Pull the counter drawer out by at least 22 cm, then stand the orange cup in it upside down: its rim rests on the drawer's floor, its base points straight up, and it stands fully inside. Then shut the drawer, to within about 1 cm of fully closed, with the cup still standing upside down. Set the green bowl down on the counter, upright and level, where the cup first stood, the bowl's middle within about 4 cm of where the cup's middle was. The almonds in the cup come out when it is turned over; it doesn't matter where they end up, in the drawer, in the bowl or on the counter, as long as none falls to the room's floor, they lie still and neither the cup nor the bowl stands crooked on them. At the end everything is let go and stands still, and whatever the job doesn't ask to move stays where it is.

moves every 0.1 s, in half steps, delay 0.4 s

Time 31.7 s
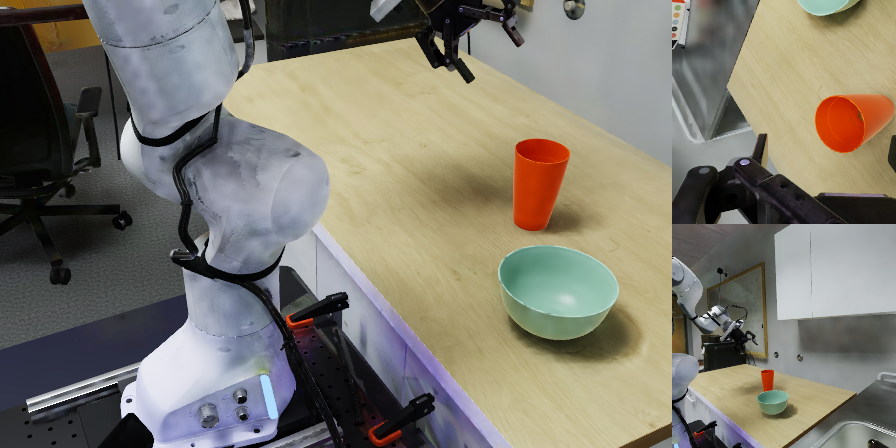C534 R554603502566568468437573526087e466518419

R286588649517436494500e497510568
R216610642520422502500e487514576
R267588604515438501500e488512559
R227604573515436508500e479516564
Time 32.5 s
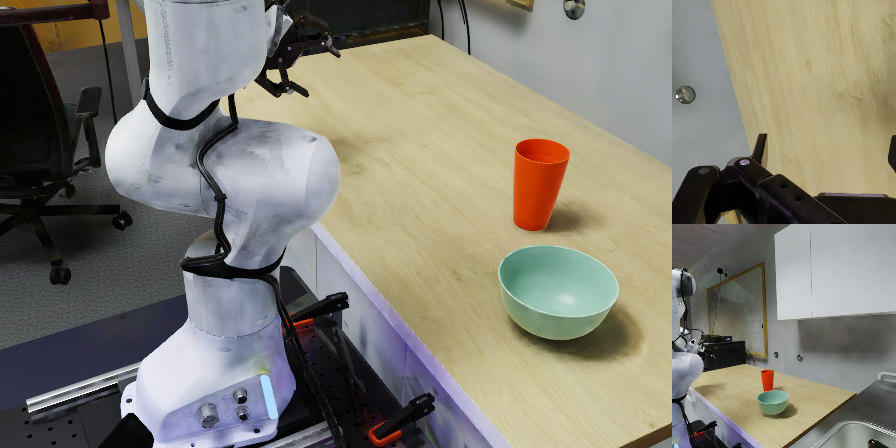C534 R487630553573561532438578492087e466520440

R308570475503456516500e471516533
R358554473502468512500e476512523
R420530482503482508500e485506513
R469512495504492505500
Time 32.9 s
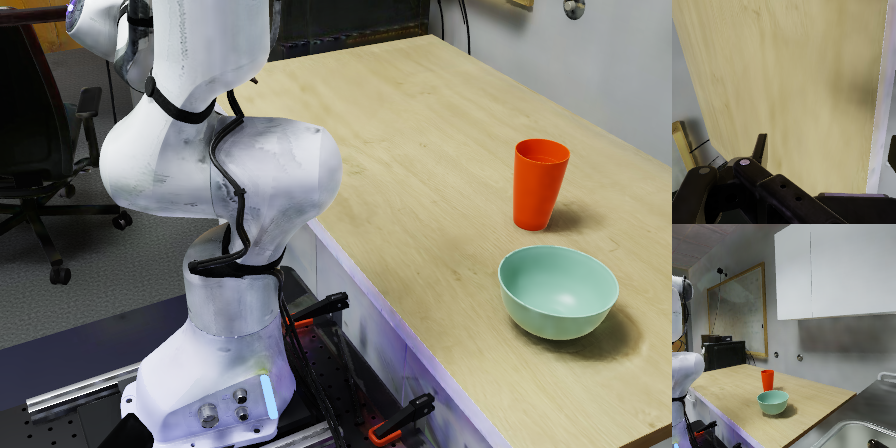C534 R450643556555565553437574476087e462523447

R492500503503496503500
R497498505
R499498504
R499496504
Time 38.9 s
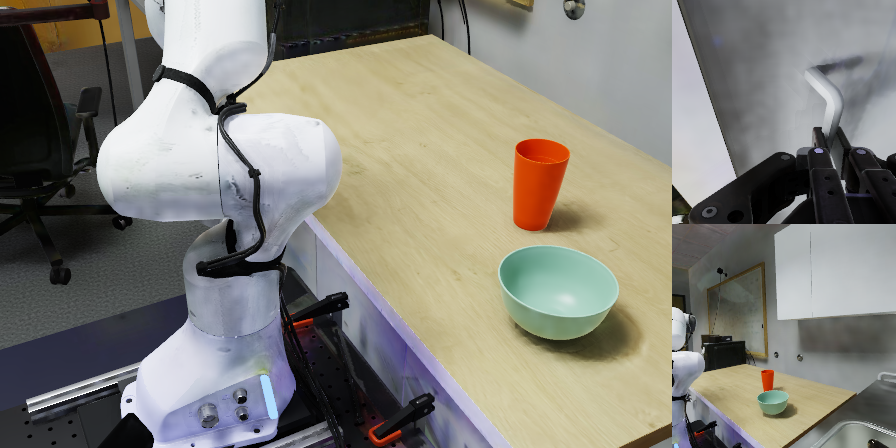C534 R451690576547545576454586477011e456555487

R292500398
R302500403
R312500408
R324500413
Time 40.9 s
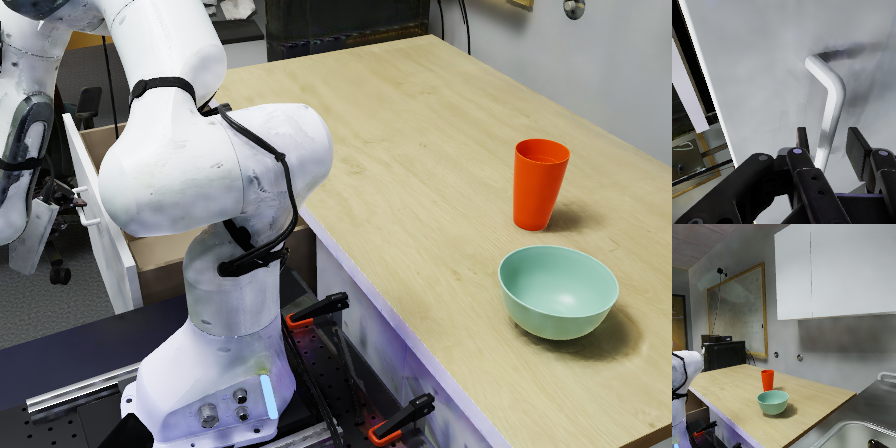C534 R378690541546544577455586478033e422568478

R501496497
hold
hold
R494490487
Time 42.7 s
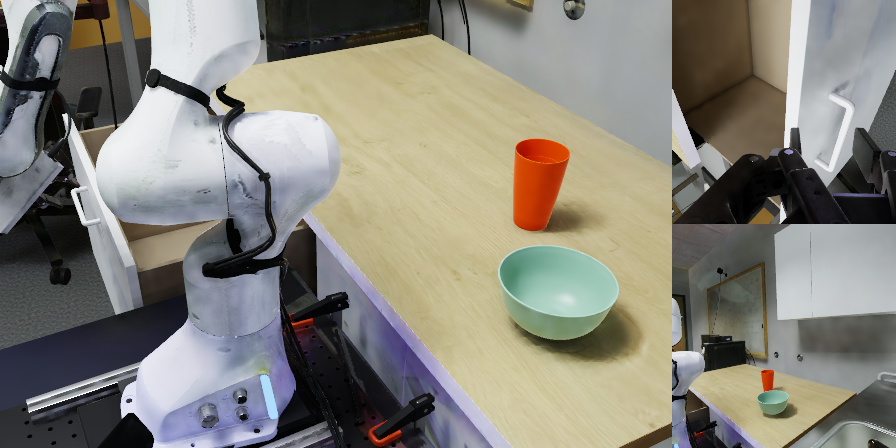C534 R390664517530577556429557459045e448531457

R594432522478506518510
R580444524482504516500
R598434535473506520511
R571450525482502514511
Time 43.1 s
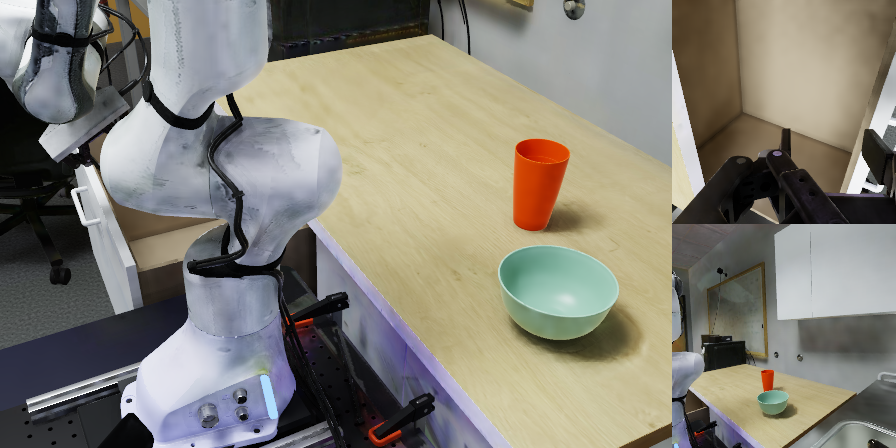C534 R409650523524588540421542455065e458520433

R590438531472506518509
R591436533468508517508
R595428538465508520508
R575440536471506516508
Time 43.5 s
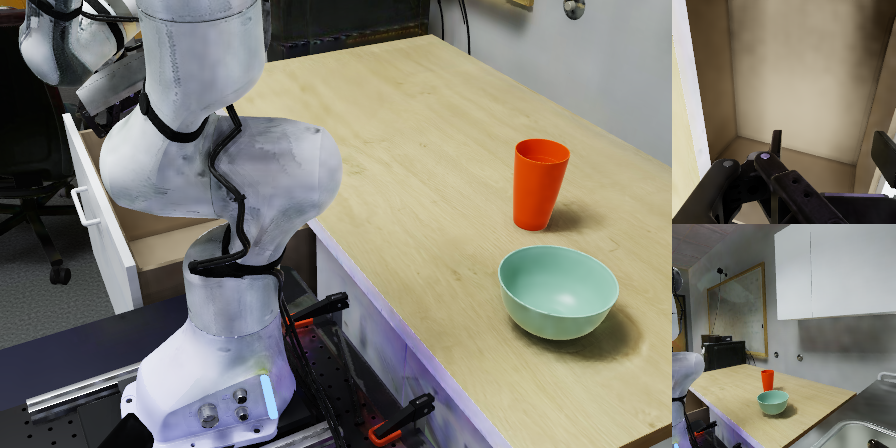C534 R422642528517595526416528454077e460518424

R554456529478504511500
R525478517487502506500
R508494512495500504500
R503502508
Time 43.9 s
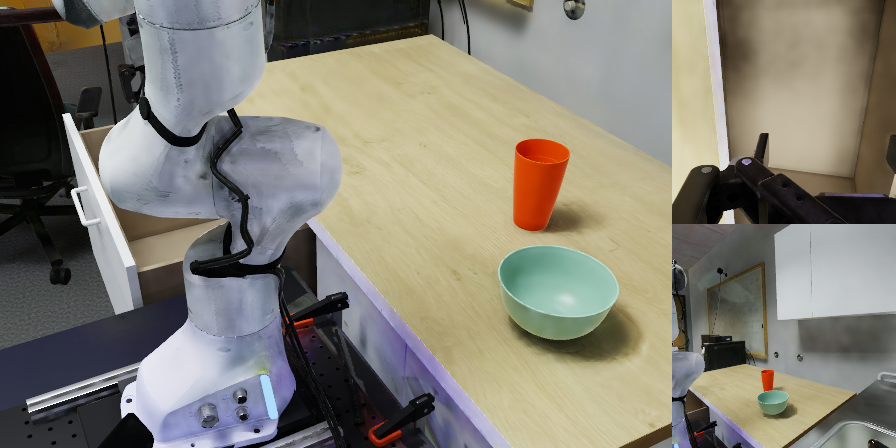C534 R436633532509599508412512455085e463518423

R504504507
R506502506
R506502506
R506500506
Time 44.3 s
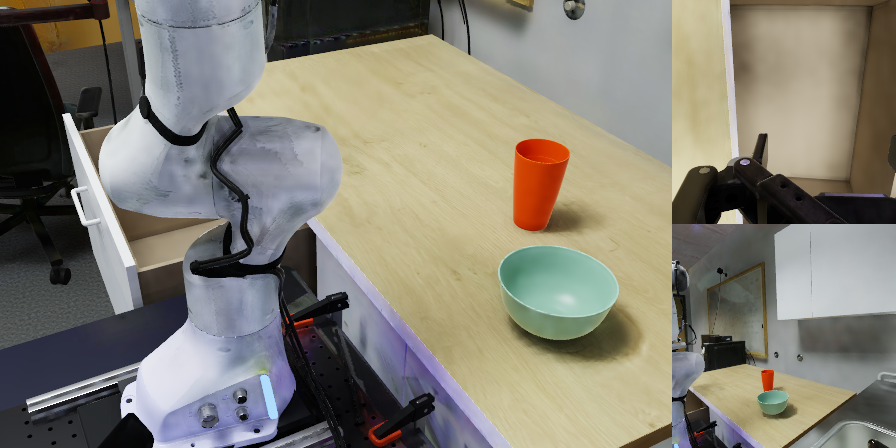C534 R439630534506600504411507455087e465518425

R504500507
R504500507
R504500505
hold
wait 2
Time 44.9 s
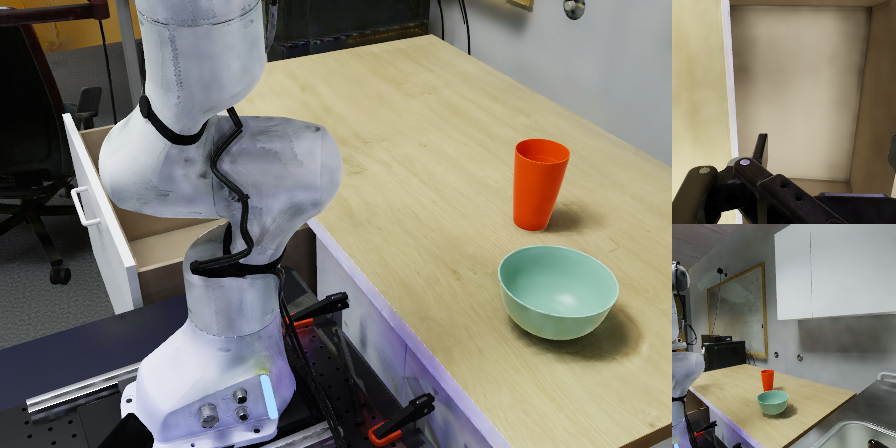C534 R439630534506600503411507455087e465518425

hold
R520496504
R540492508503500501500
R592480516508500504500
R635470521513500506500
R669460522515500508500
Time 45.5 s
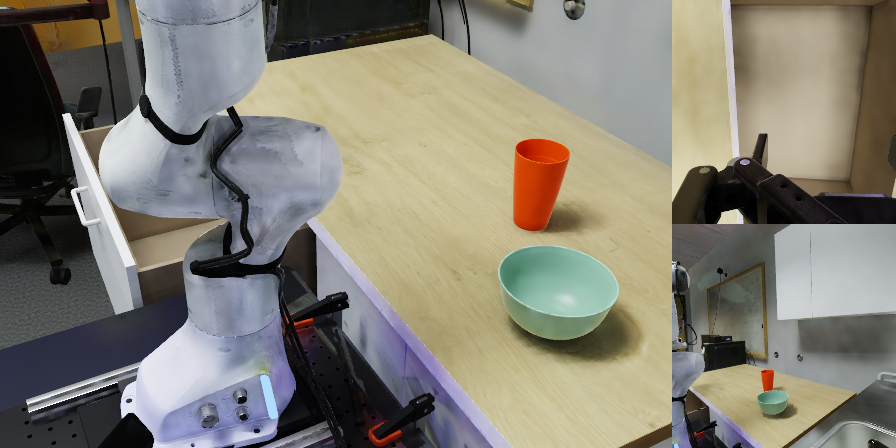C534 R440630534506600503411507455087e465518426

R687458516518500509500
R687458512518500511500
R680458510518498511500
R678460509520498510500
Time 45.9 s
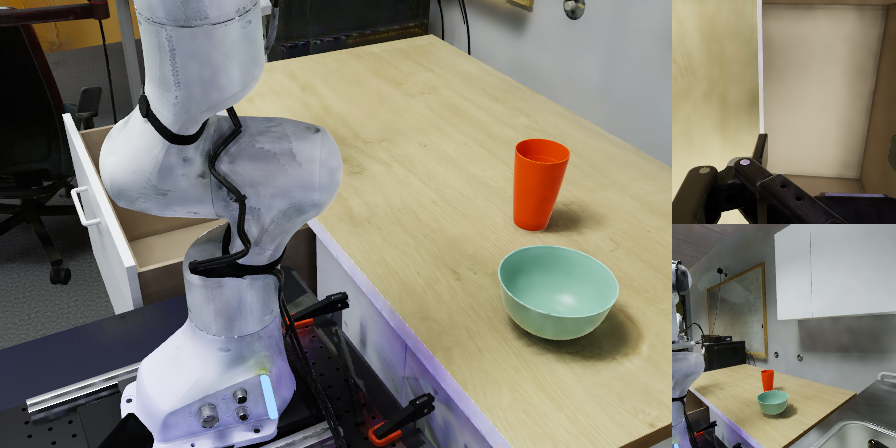C534 R457628540503600506411506455087e467518425

R674458510520498510500
R675458506520498510500
R675460499521498512500
R676464484523498513500
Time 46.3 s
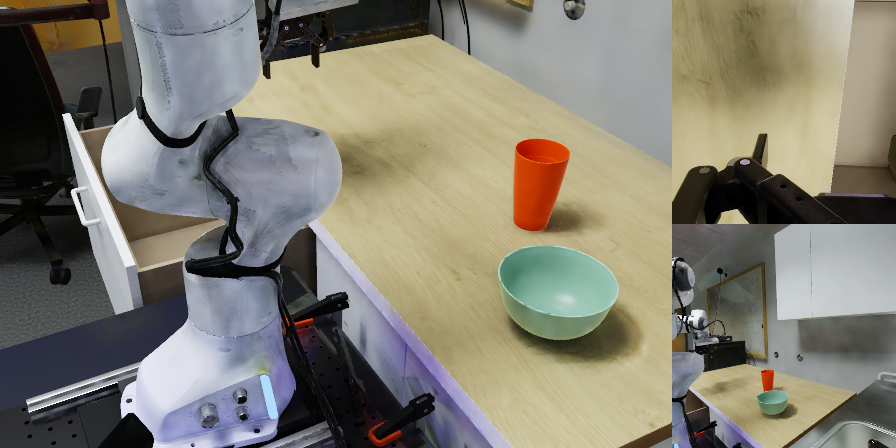C534 R488622543498599514411505455087e471517422

R676472471523496513500
R671480450525496513500
R665484433526496515500
R651488408525496517500
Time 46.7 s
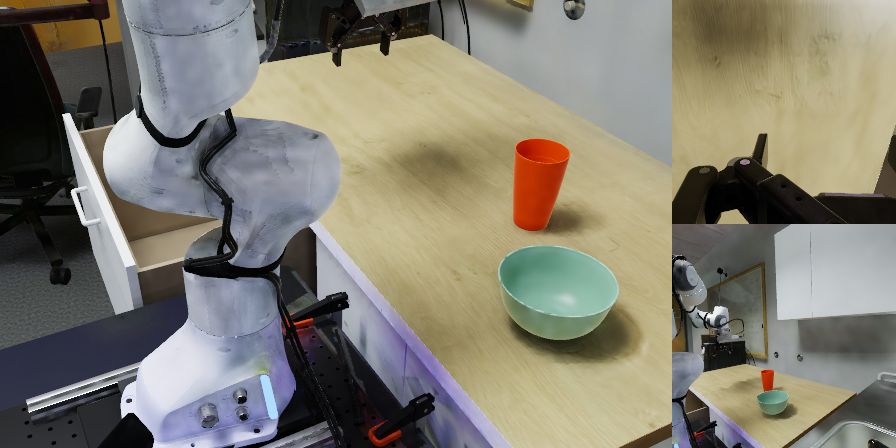C534 R516616542492597525411504455087e476518420

R639490391525496519500
R626494376527496518500
R616496367527496518500
R608500361527494518500
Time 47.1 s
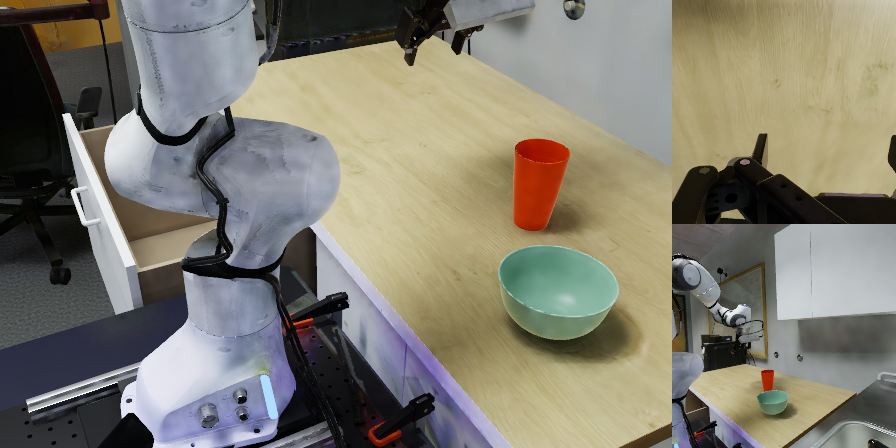C534 R544613531486592537411504455087e480518419

R607500359527494518500
R608508361529496518500
R611516364529496518500
R591548398527496517500
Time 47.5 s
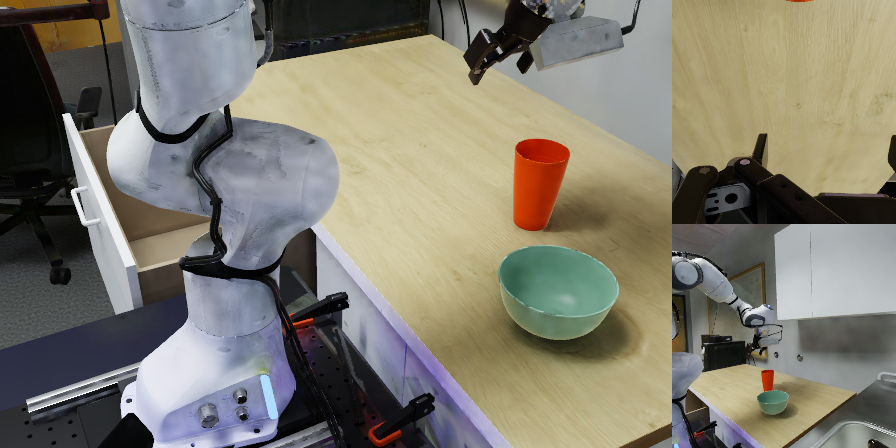C534 R564612509477584550411502455087e484519417

R572580432521494514500
R544590473512492511500
R523588499505492509500
R512560511500494506500
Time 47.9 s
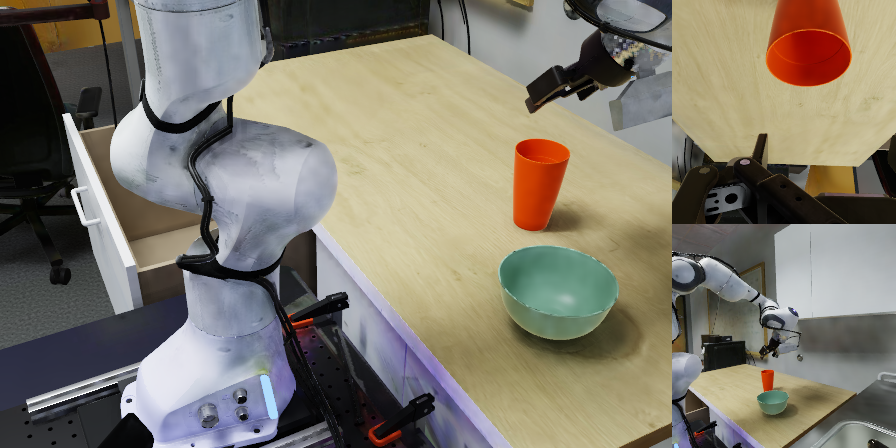C534 R579612486469570564411502455087e491521423

R505528515501496504500
R504504511
R501490508
R499488504
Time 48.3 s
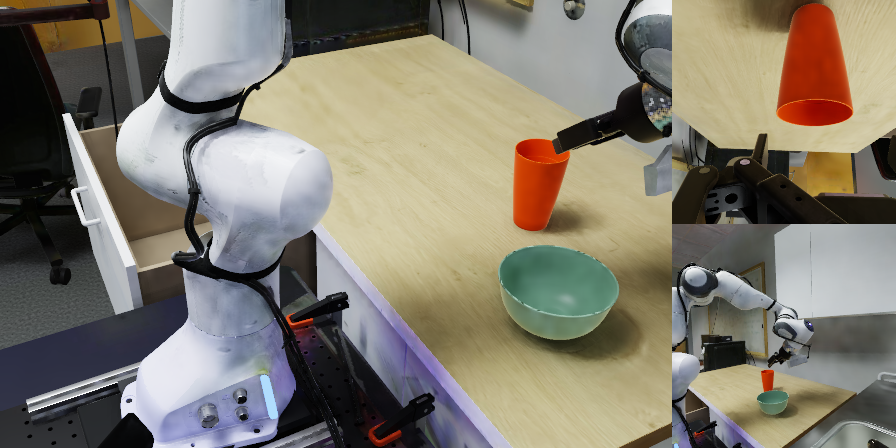C534 R584625481465565567411501453087e500525436

R497490503
R495494504
R495498504
R497498505
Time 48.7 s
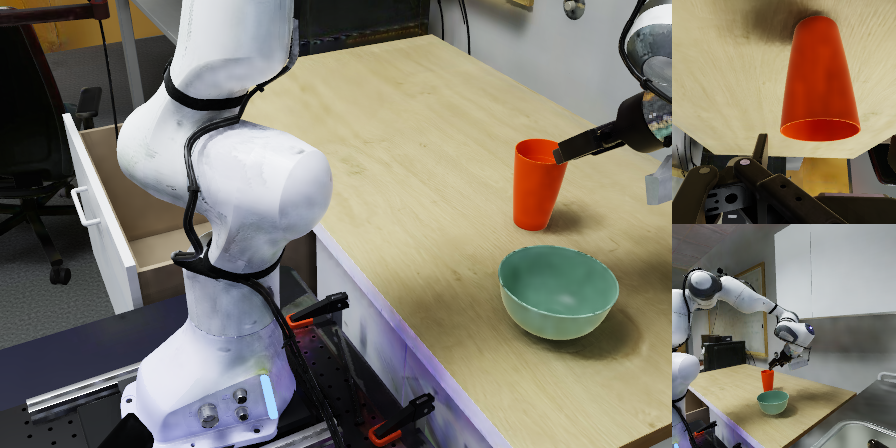C534 R585626482464565567412501453087e503527440

R497498503
hold
hold
hold
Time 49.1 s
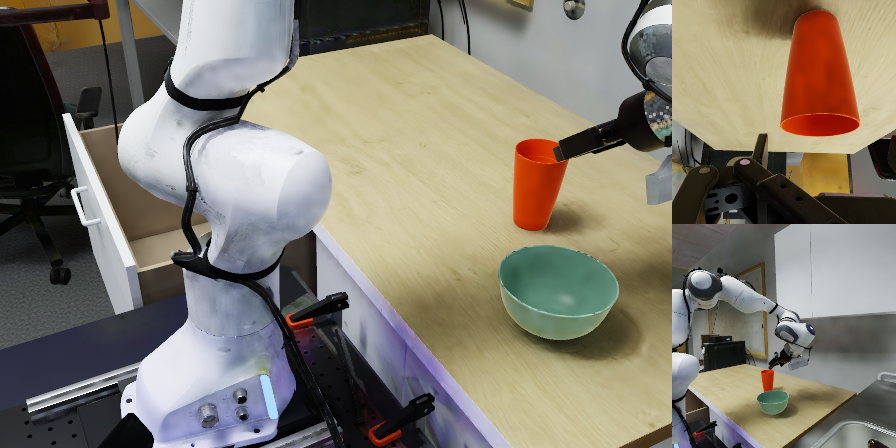C534 R585625483464564568412500453087e503527440

hold
R491510505
R484522509
R475540521
R468556532
R467564540
R468566544
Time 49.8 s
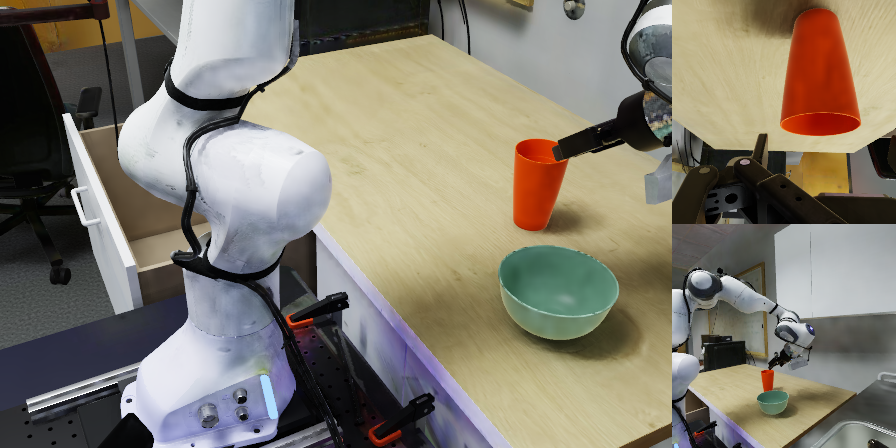C534 R584626483463564568412500452087e503527440

R469564546
R473564547
R479556539
R484550528
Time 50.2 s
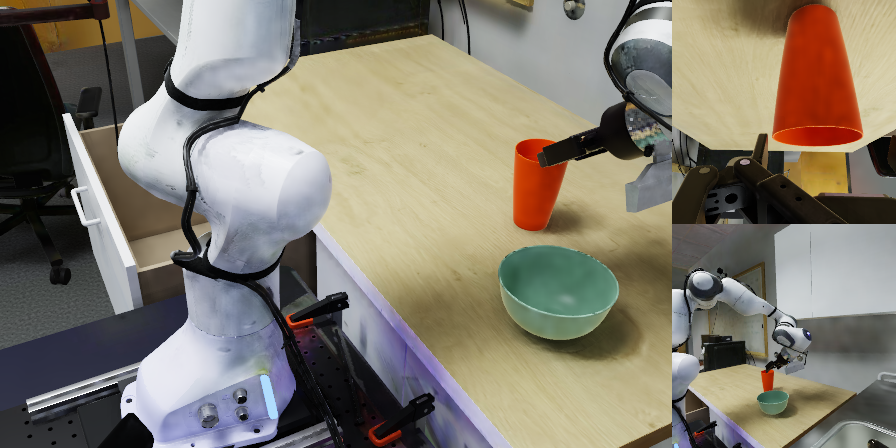C534 R580632489462563568412499452087e503527441

R492538515
R497530505
R499522498495502497460
R501520497497502497460
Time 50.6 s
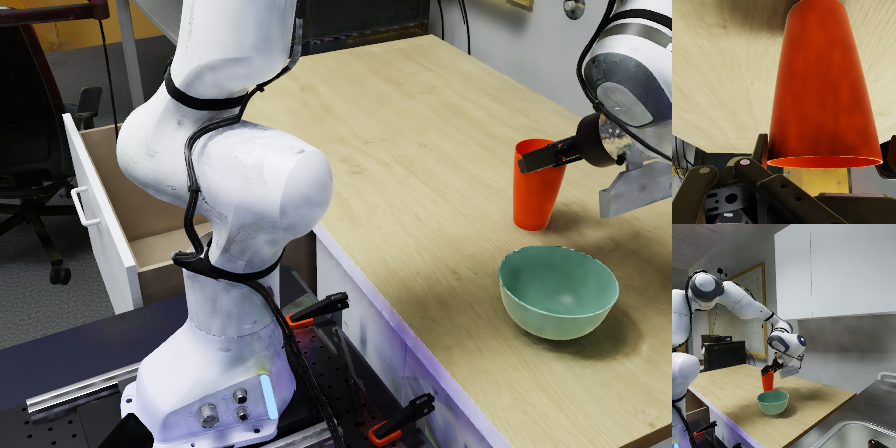C534 R576638496462562569412499452087e502528443

R501520497497502497460
R501520496495500497460
R501520496495500497460
R501520496495500497460
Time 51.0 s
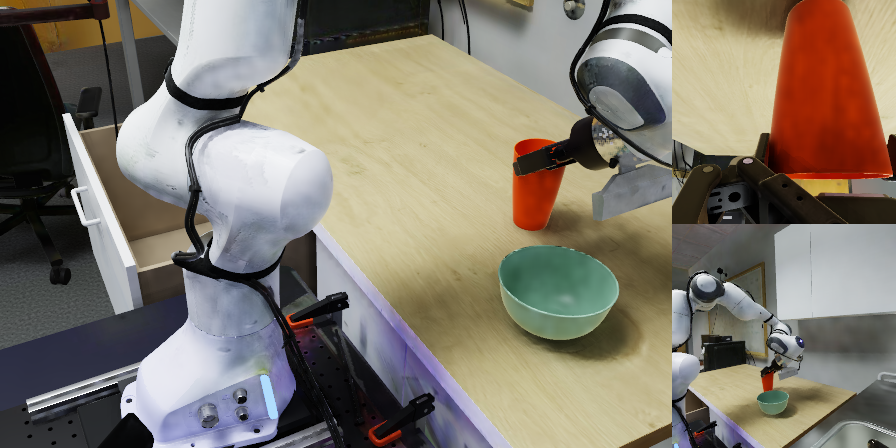C534 R575639497462562569412499452080e503528444

R501520496
R501520496
R501520496
R501520496
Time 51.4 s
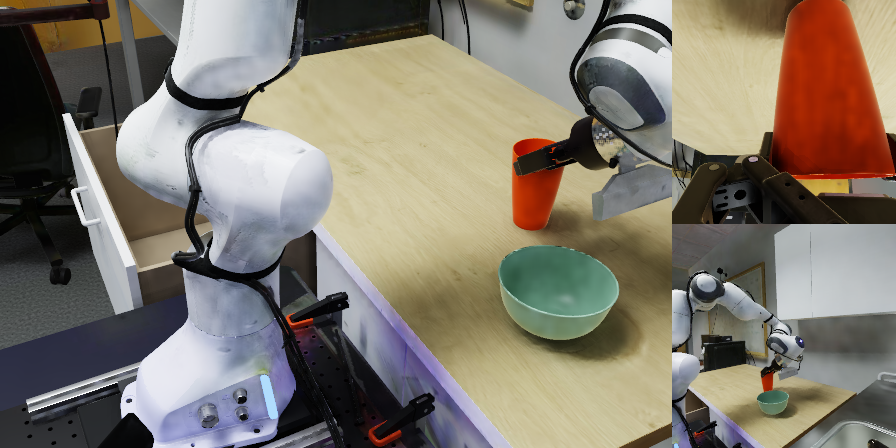C534 R575639497462562569412499452080e502528444

R503510503487500492490
R508500510477500487490
R514494525456500475490
R518488534439500468490
R521488544431500462490
R522490548428502461490
R525494544428502461490
R531496542430504460490
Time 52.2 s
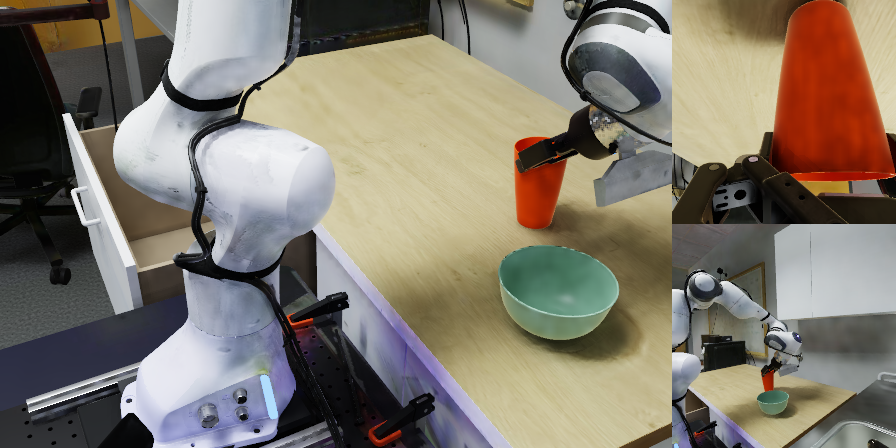C534 R578639500468575557412500452080e498526444

R535500543430504460490
R542508543427506459490
R549520539425506457490
R552530536424506454490
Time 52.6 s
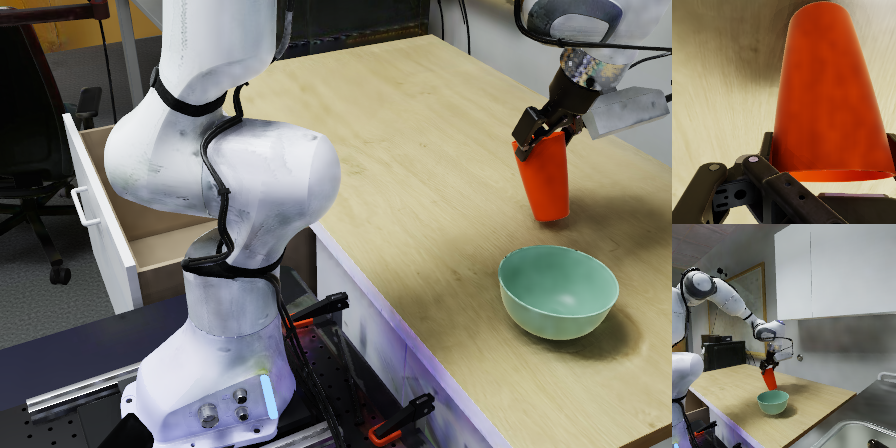C534 R579640507485596524413499450080e491525446

R550540524422506454490
R547544514422506454490
R546542504432506461490
R542538501444506466490
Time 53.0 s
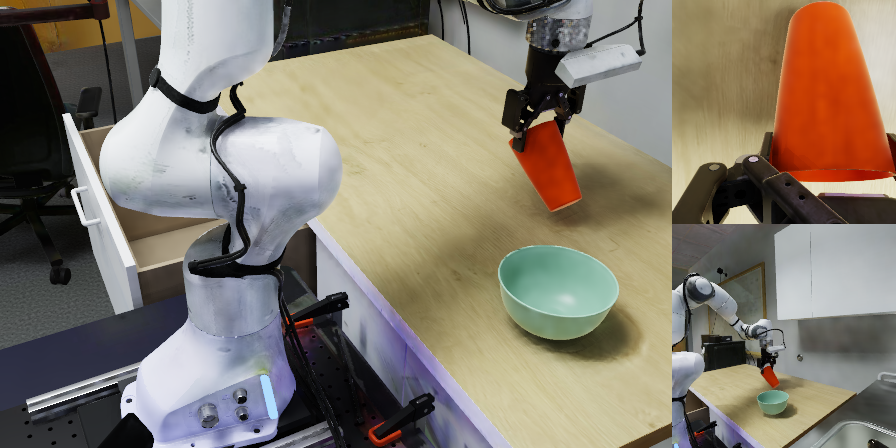C534 R581643514504600492413500450080e487530458

R539532496463506476490
R534524493477508482490
R527516491488508489490
R522514491491508492490
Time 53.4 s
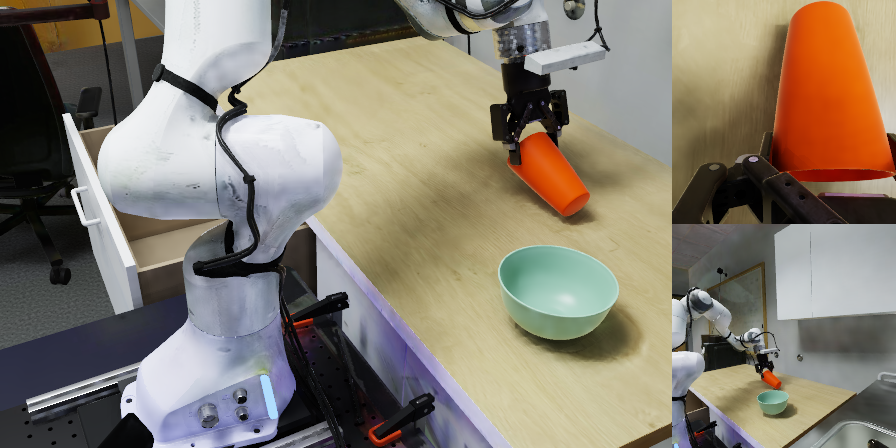C534 R583653517521590461414498450080e483541475

R518508490494506494490
R517508488494506494490
R515508489494506496514
R515508489494506496508
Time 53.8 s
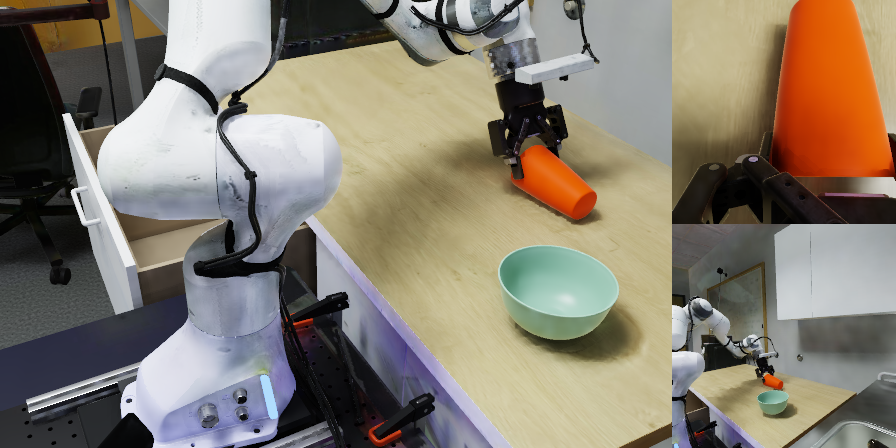C534 R585657518525586455413499450080e482548482

R515508489494506496508
R514506491494506496500
R513498496496504495500
R507490502
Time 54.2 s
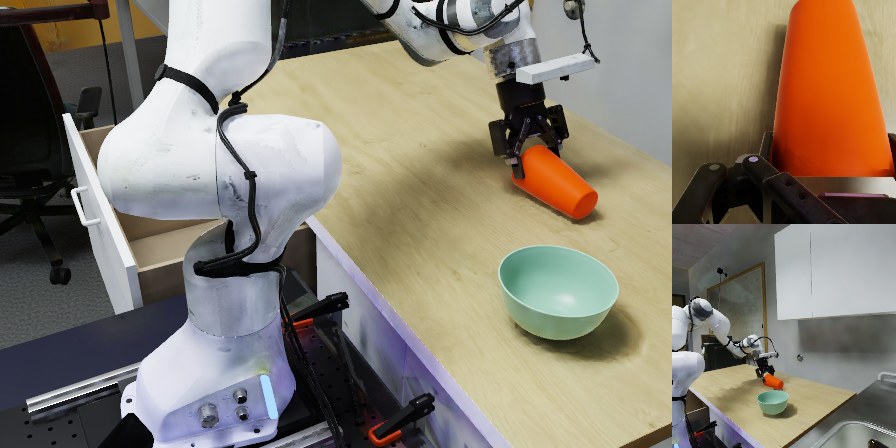C534 R586657518525586455413499450084e483548483

R501488504
R497490503
R496494499
R495496497
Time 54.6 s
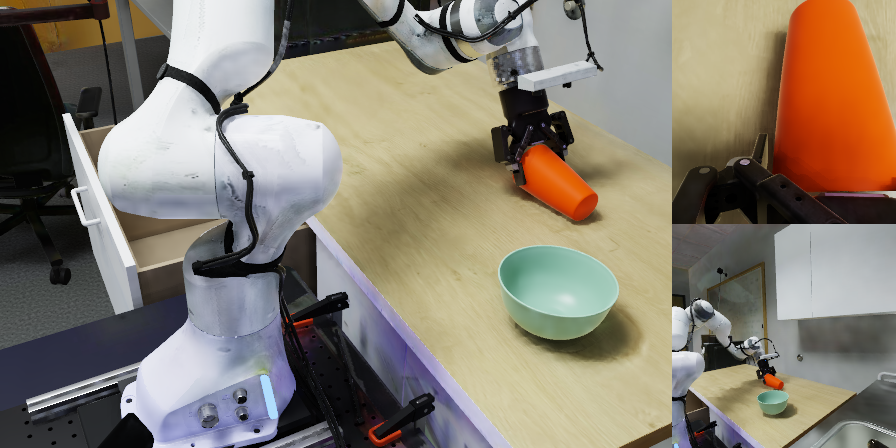C534 R588660516526584452412500452087e484550483

R495498497
R495480497
R496462499503500503500
R499440492518500511500
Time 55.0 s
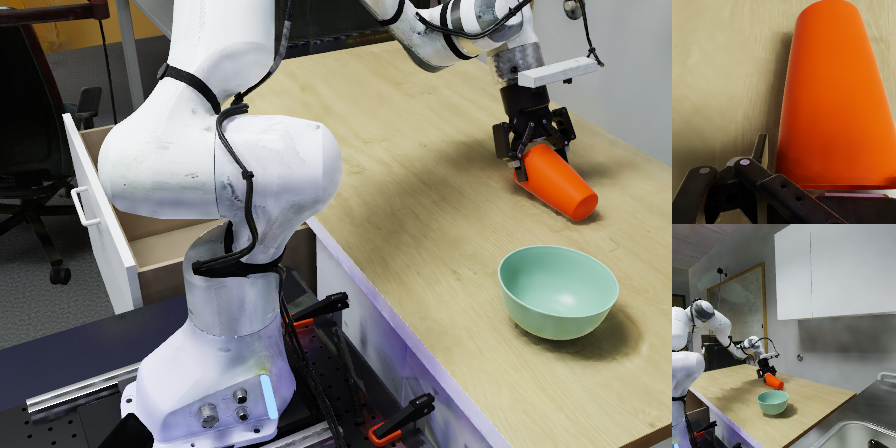C534 R588658517526584452412500452087e484550483

R502422487533500518500
R507436470552500529500
R505460458568498539500
R502486455578496544500
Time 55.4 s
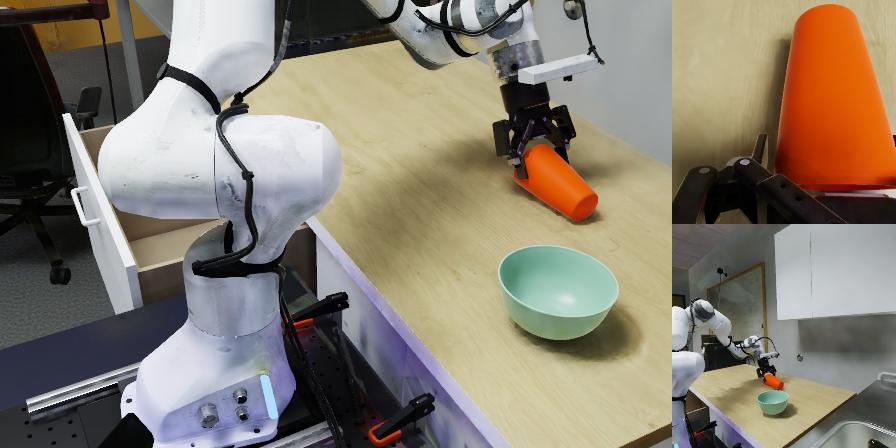C534 R588656517526584453412500452087e485547481

R498500456581496543500
R496504463581496541500
R498502467580496537500
R501502470579496535500
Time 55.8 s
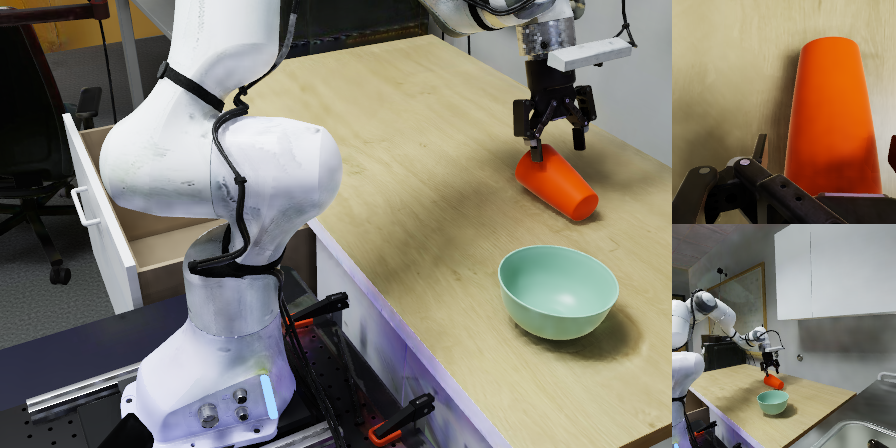C534 R593647512512596475411499454087e491538469

R505502469578496533500
R506500468578496533500
R510500467576498534500
R518500471573498531500
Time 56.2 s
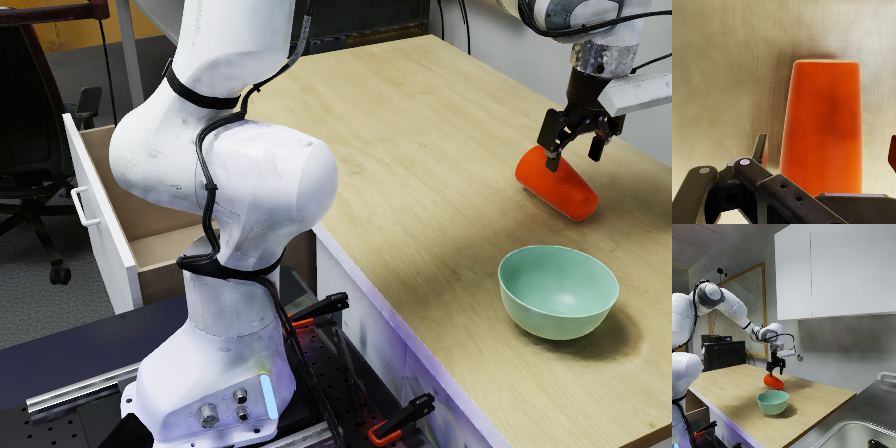C534 R594648506490599513411497454087e501532455

R525504475568498528500
R529514486553498520500
R530520494540498512500
R523522507523498505500
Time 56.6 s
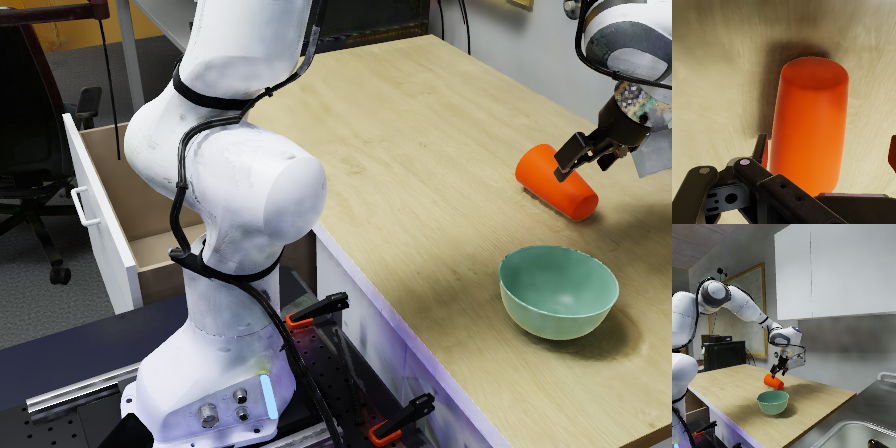C534 R594646499471582549412496454087e510533447

R520520515515500499500
R516516516508500497500
R515514512507500496500
R513514506507502496500
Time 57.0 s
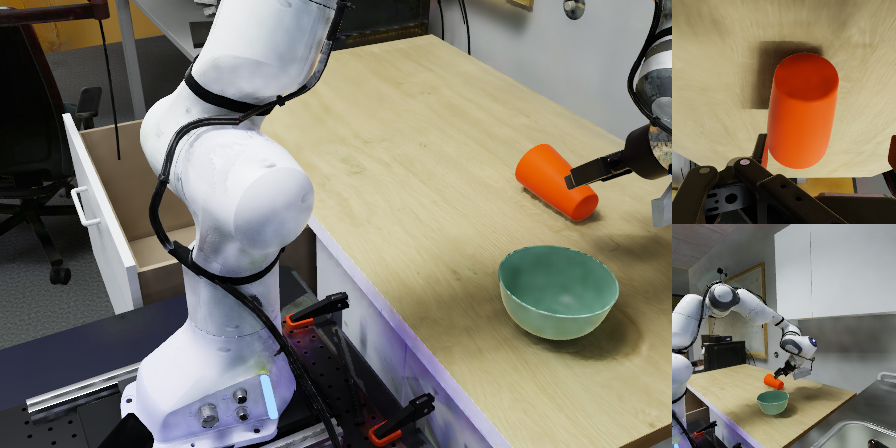C534 R596645495462566565412497453087e518537443

R513514502505502496500
R510516499
R509514497
R508508497
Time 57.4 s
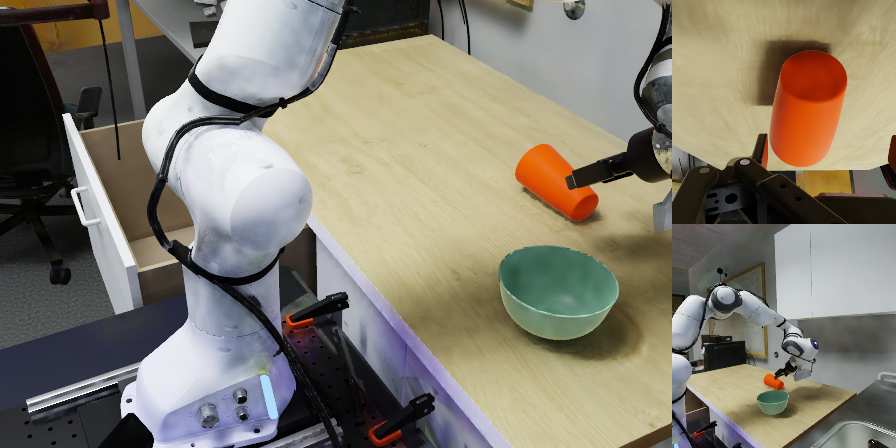C534 R596645497462565566412497452087e520539444

R506502498
hold
hold
hold
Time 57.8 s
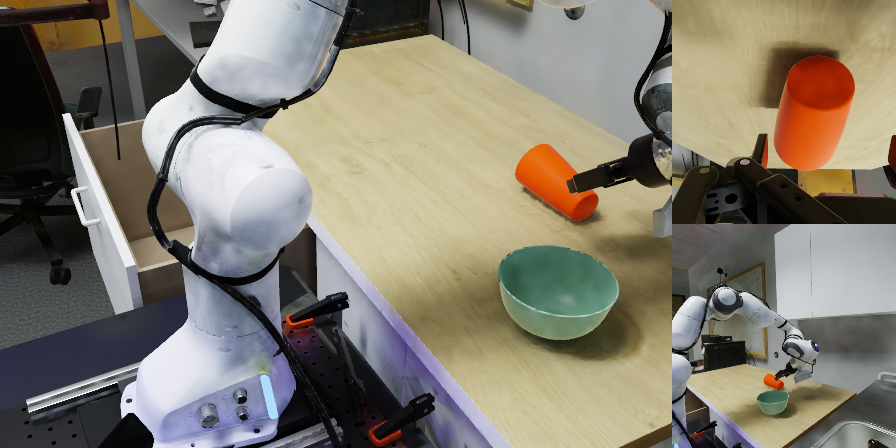C534 R597647497463564567412499452087e521540444

hold
hold
hold
hold
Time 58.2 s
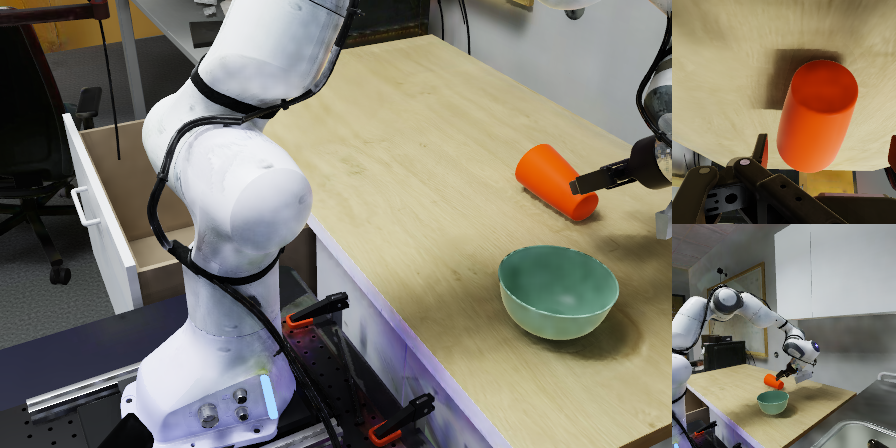C534 R598647497463564567412500452087e521540445

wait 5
R493512504
R487524511
R480542521500502500500
R476554531
R475560540
R476558544
R482548540
R485538532
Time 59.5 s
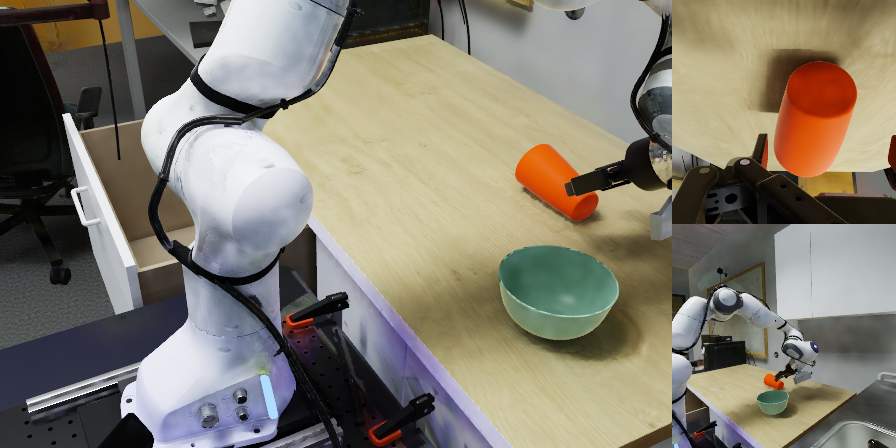C534 R596650499463564567412499453087e521541446

R494526519
R499516511
R503510503503502497460
R503508503503502497460
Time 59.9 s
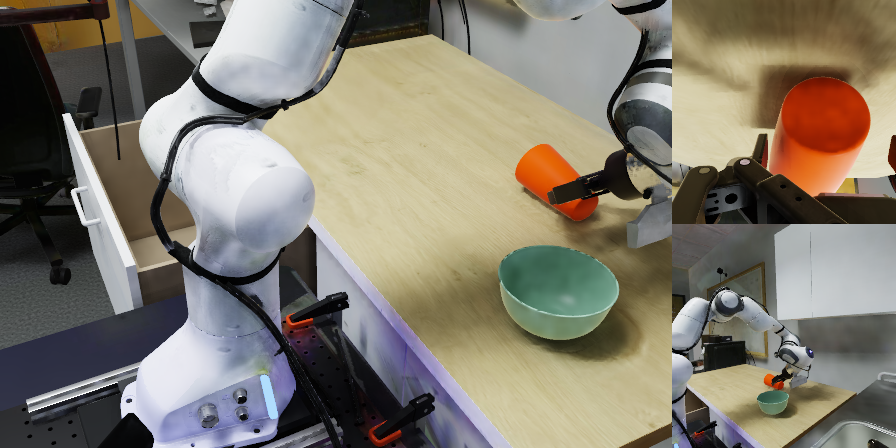C534 R592657505463564567412498453087e521542448

R503508501503502497460
R501506502501502497460
R501506502501500497460
R500506500501500497460
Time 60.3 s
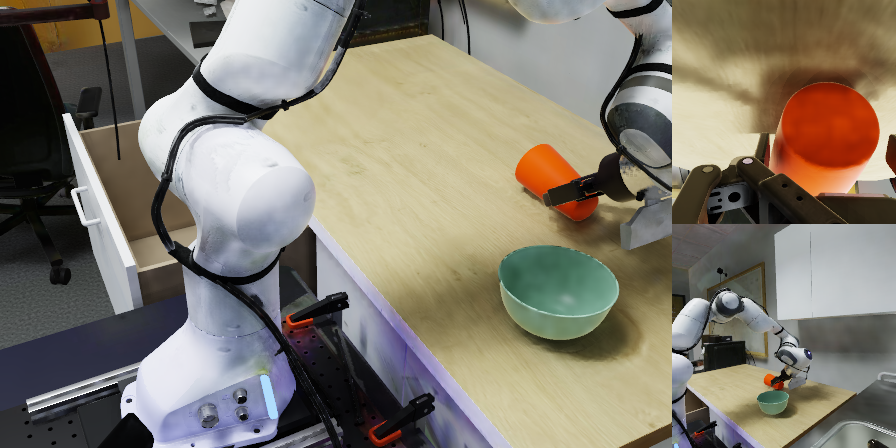C534 R592658506463564567412498453075e521543449

R500506500501500497460
R498506501
R497506499
R497506499
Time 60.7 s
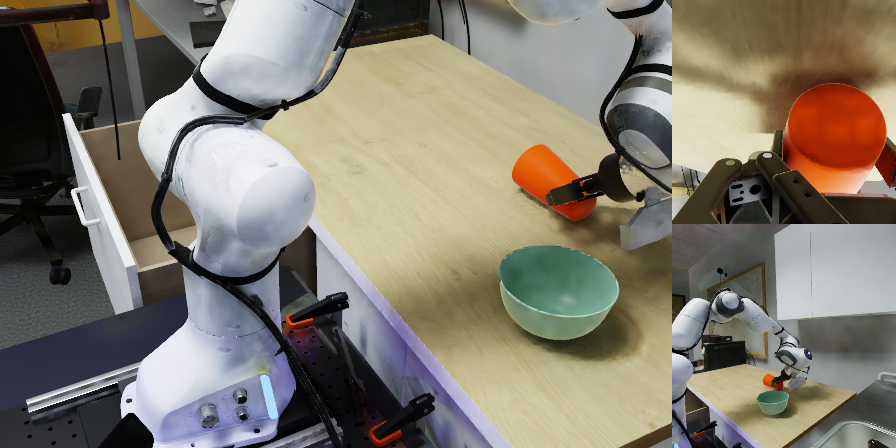C534 R592658506464564568412500453066e521543449

R497506499
R497486492501502502490
R495468485503504503490
R488416464513508506490
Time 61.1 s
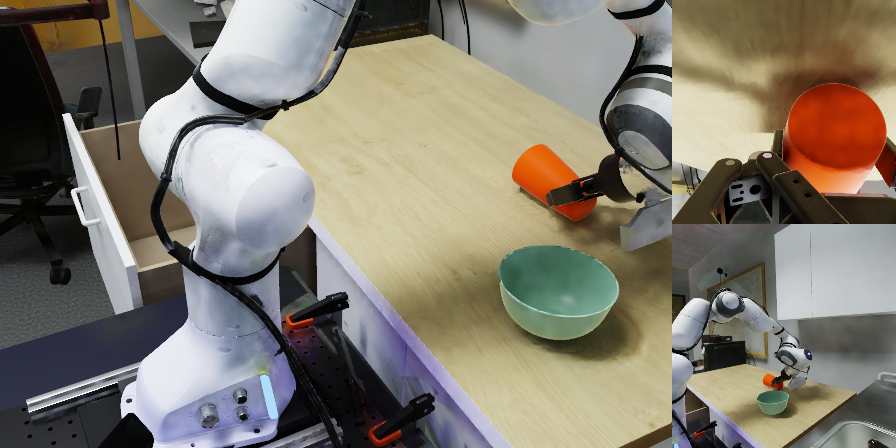C534 R592658506464564568412500453066e521542448

R481366443520512510490
R469334405525518513490
R457322375525524513490
R441354340521530512490
R427390322514534510490
R415428313509534510490
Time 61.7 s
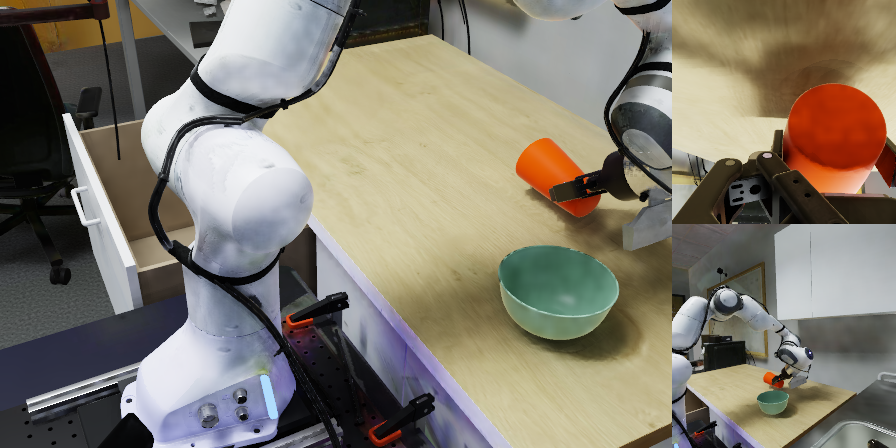C534 R592649501466559573410501457066e518537443

R411452313506534506490
R414466316506532504490
R418472316503534503490
R425474316503534501490
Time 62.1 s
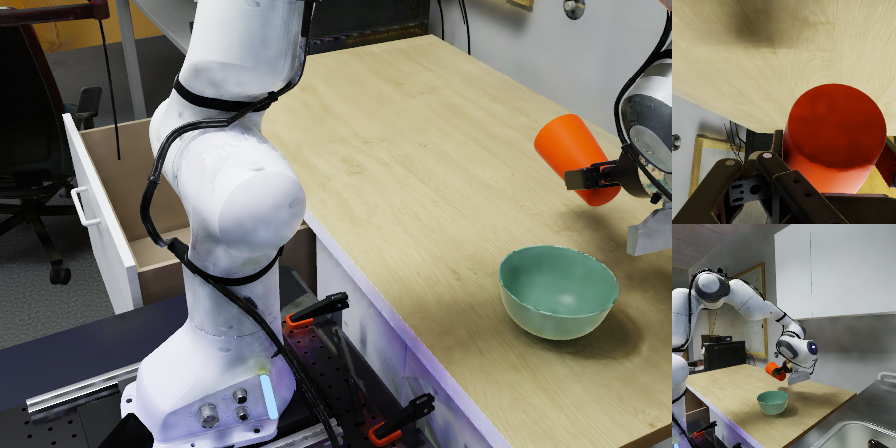C534 R588634475479552583403501474066e507527428

R431476316502534499490
R436480319499534498490
R438488318497534499490
R445500341496530499490
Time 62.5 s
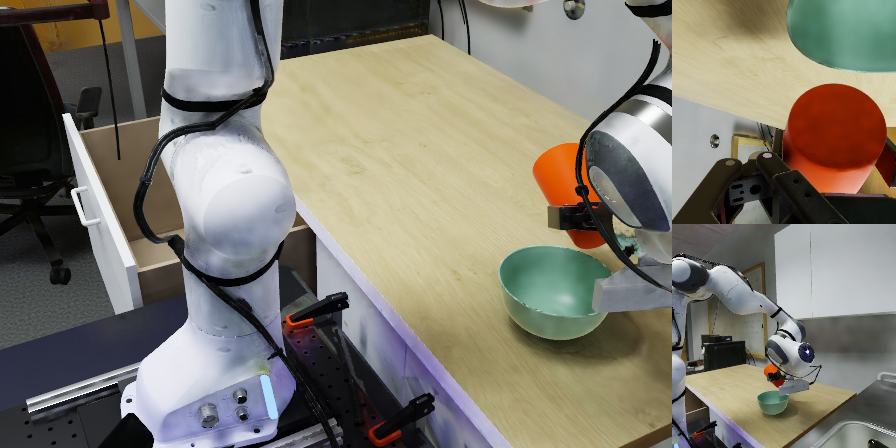C534 R578633445493551586400499493066e496522416

R452512360494526500490
R466512402494516500490
R476510432494510502490
R486502463
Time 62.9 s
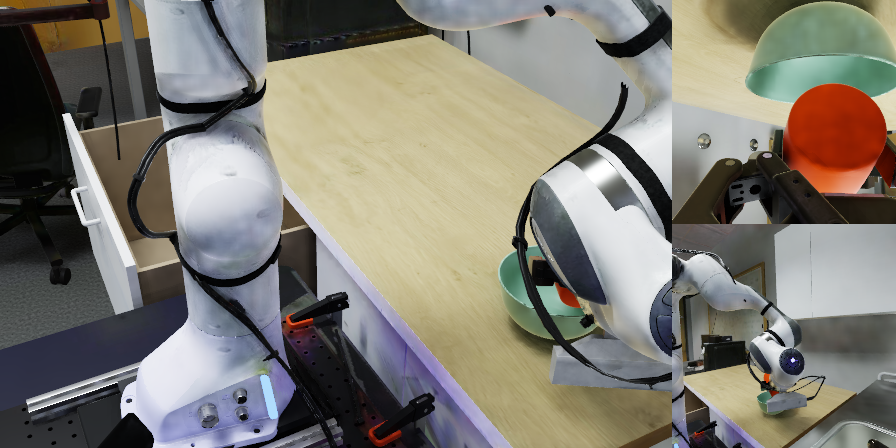C534 R570634417510552585401500512066e487520409

R491498478
R493496485
R494496487
R494496487
